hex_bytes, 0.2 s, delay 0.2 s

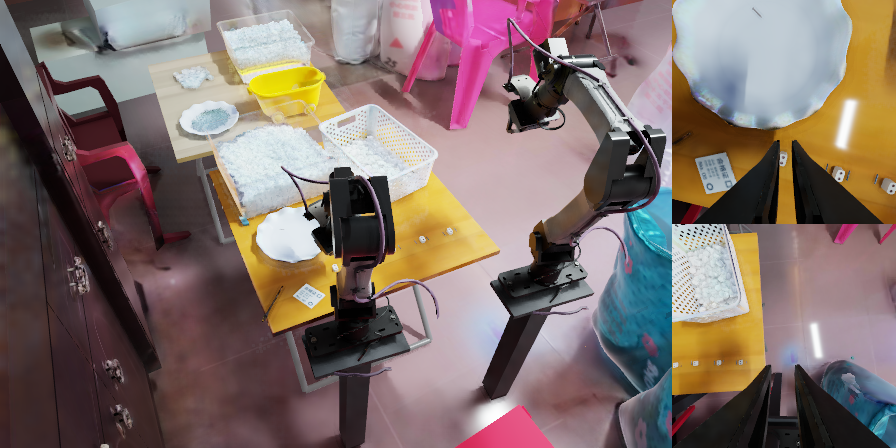R 419 732 1015, -17 87 45, 94 1 34, 23. L -22 943 825, -23 93 28, 79 1 62, 12. Camera 991, 0 72 69, 100 1 0

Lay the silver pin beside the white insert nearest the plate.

800800800800800800BDE9077E788D88B85C707DE9
